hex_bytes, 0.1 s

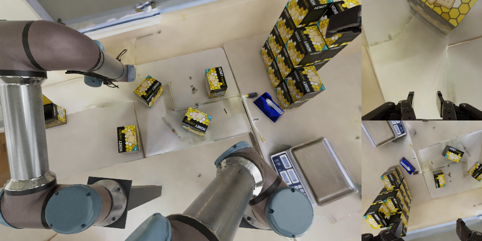R 339 352 297, 2 89 46, -100 -2 8, 88. L -446 1025 577, -15 99 5, -1 5 -100, 40. Camera 1192, -3 95 30, 100 3 0

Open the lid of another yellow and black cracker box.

8008008008008008000009157837FF8117E09588CF
